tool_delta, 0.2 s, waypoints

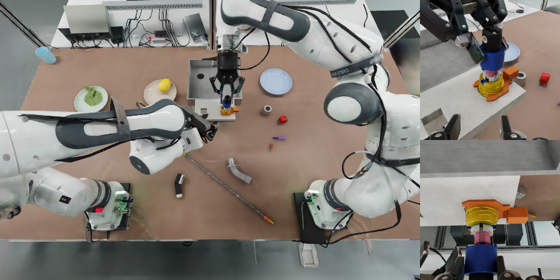R 63 606 395, 0 61 -79, 100 1 1, 34. L -3 646 327, 53 53 66, 78 0 -63, 42. Camera 937, -1 94 35, 100 1 0

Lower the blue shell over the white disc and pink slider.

R503501501500501500466 L499499500501500500499
